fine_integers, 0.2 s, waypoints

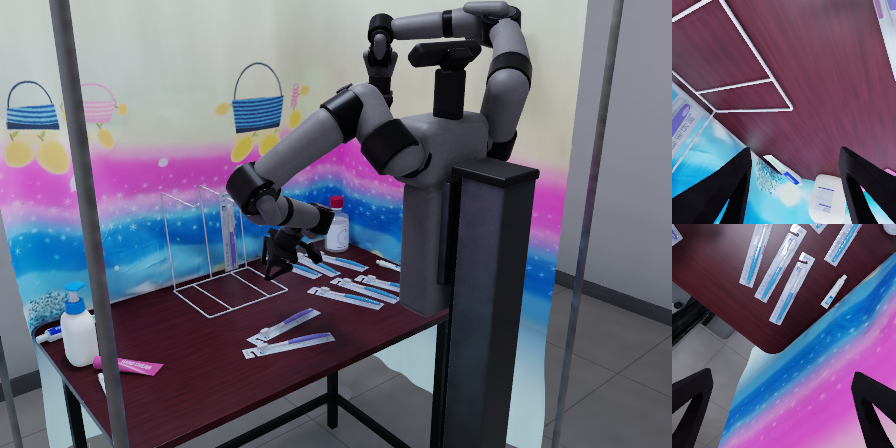R 361 -169 472, 4 0 -100, 67 -74 2, 89. L 405 164 145, 47 27 -84, -84 43 -33, 55. Camera -844 991 811, 72 -61 -34, -65 -76 0
36137,-16925,47168,29237,11233,554,8902,40507,16433,14520,-14326,21322,-508,5490

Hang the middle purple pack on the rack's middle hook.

36137,-16925,47168,29237,11233,554,8901,36555,16922,10405,-20760,21163,-134,5610
